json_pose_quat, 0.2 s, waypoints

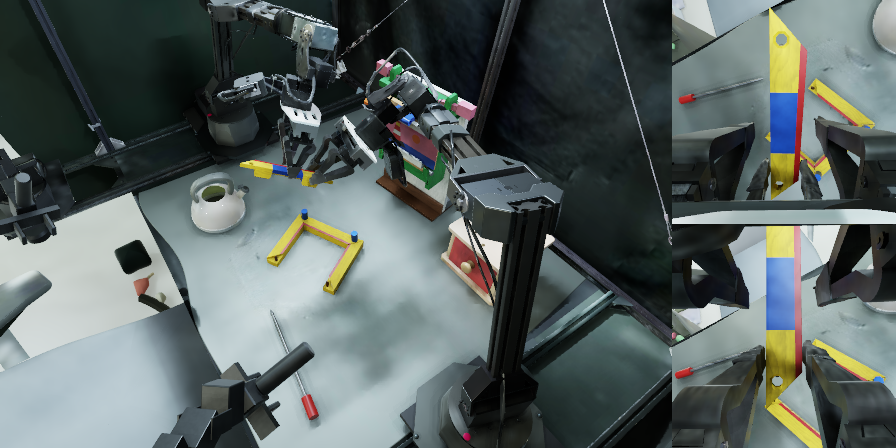R -24 -11 245, -78 14 -61, 38 88 -28, 26. L -60 9 268, -42 -10 -90, 36 89 -27, 48. Camera -311 -529 794, 35 55 -76, 84 -55 -1
{"right": {"position": [-0.024, -0.011, 0.245], "rotation": [0.441, -0.239, -0.864, 0.041], "gripper": 0.026}, "left": {"position": [-0.060, 0.009, 0.268], "rotation": [0.201, -0.208, -0.952, 0.098], "gripper": 0.048}}

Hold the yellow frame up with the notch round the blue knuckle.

{"right": {"position": [-0.025, -0.012, 0.244], "rotation": [0.443, -0.240, -0.863, 0.043], "gripper": 0.000}, "left": {"position": [-0.062, 0.012, 0.272], "rotation": [0.200, -0.212, -0.951, 0.101], "gripper": 0.049}}
